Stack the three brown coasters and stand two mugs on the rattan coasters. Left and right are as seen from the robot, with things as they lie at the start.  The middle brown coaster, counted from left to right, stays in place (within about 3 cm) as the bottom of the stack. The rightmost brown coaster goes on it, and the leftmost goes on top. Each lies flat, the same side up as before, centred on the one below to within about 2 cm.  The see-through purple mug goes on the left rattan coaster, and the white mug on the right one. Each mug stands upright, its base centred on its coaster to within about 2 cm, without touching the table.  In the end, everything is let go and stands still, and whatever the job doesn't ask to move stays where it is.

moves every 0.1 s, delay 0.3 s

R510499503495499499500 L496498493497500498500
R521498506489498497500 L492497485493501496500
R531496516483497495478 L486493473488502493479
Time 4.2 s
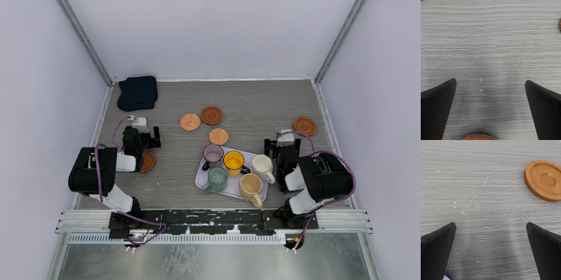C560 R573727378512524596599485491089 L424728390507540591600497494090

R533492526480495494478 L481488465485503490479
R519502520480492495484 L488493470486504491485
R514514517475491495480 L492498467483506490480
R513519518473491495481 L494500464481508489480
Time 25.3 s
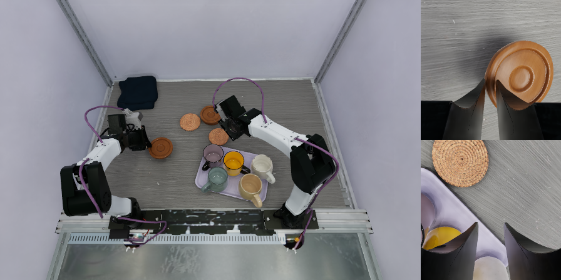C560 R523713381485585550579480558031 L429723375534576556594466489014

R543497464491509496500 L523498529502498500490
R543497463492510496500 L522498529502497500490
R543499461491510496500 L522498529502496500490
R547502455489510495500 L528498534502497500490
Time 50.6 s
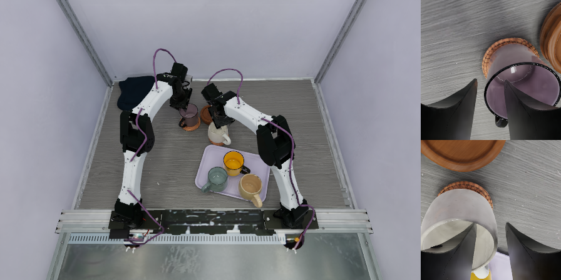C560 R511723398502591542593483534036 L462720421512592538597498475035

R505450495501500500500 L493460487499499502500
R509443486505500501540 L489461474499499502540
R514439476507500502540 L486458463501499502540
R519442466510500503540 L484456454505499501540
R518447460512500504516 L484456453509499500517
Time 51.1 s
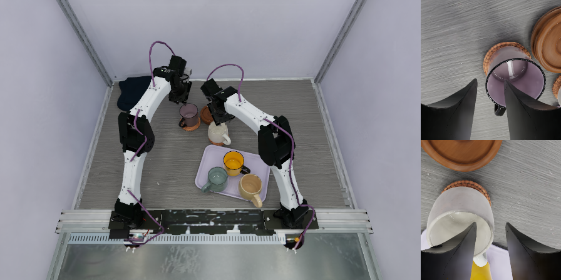C560 R511718399501590543593483533036 L463711423513590542597498475035

R512467469509500503511 L490470469509499500512
R505483485506500502500 L495486486507499500500
R500495498 L499503497
R501504500 L498515496498499503500
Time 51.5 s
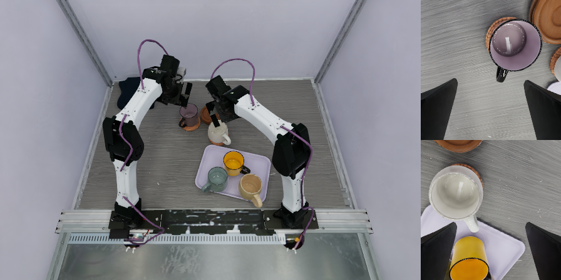C560 R516701390499586551593483531088 L458697410514588546597497475088

R502504498 L498515493496499503500
R502504497 L497512493496499503500
R502505497 L497512493496499503500
R502505497 L497512493497499504500
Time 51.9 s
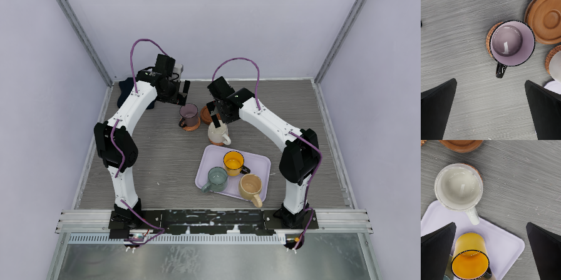C560 R516697388497583555594483530089 L458693410516584552597497475089

R502505497 L498512493497499504500
R502504497 L498512493497499504500
R502504497 L497513493496499503500
R502504497 L497513493496499503500
R502504497 L497512493496499503500
R502504497 L498512493496499503500
R502504497 L497512493496499504500
R502503497 L497512493496499504500
R501502498 L497512493496499504500
L497513493496499503500
L497512493496499503500
L497512493496499503500
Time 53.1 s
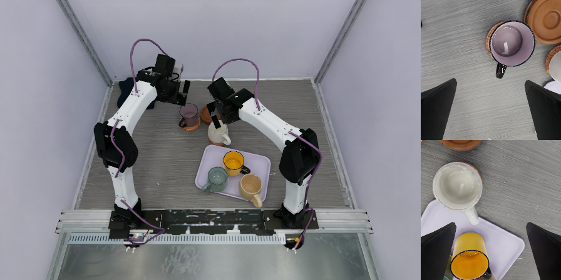C560 R516698388498584555594483530089 L458693410516584552597497475089

L497512493496499503500
L497512493496499503500
L497512493496499503500
L497512493496499503500
L497512493496499503500
L497511494497499503500
L499507495498500502500
L500504497
L501501498
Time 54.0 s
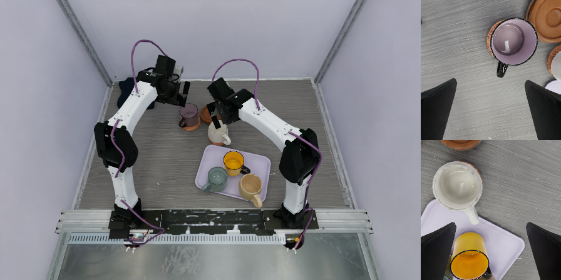C560 R516698388498584555594483530089 L458694410515585551597497475089

hold
hold
hold
L501499499
L501499499
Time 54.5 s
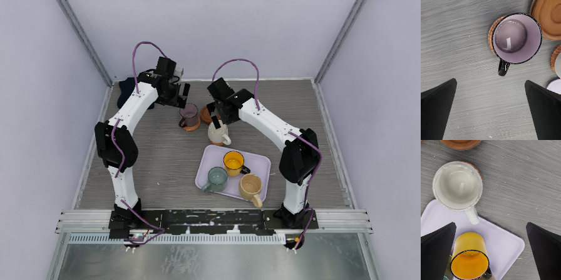C560 R516698388498584555594483530089 L457696409514586549597498476089

L501498500
L501498500
L501497500
L501498500
L500497500
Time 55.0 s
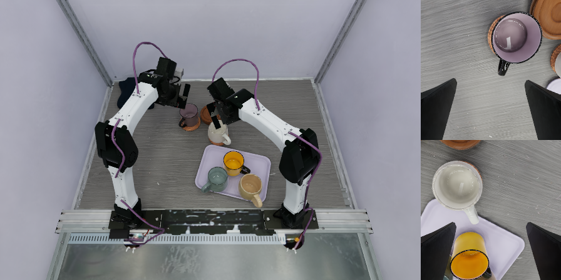C560 R516698388498584555594483530089 L457696408514586549597498476089

L500497501
L500497501
L500498500
L501497500
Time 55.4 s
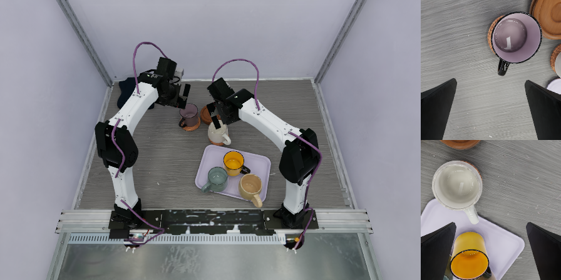C560 R516698388498584554594483530089 L457696408514586549597499475089

L500498500
L500498500
L500497501
L500497501
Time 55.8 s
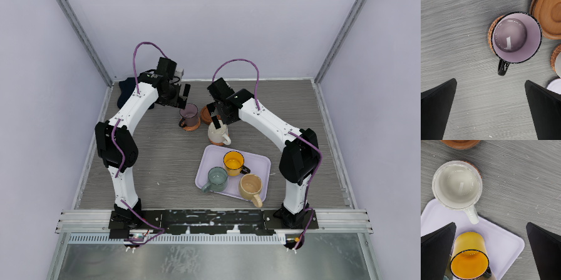C560 R516698388498584554594483530089 L457697408514586549597499475089

done
